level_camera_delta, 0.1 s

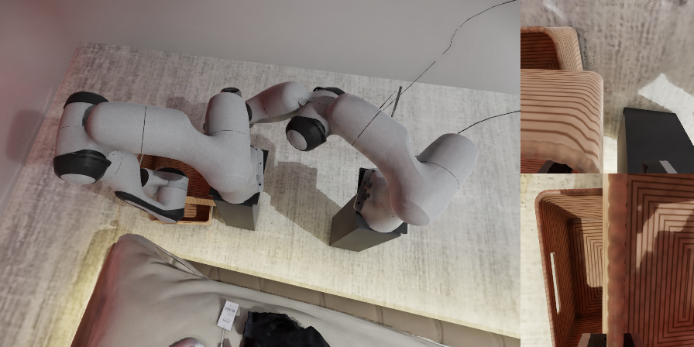R -361 1235 360, 13 99 7, 10 -8 99, 5. L -148 1237 575, -12 87 -48, 99 7 -11, 41. Camera 1493, 0 94 35, 100 0 0

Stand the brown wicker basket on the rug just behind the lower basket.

R501500499500498500495 L492506497501498500506
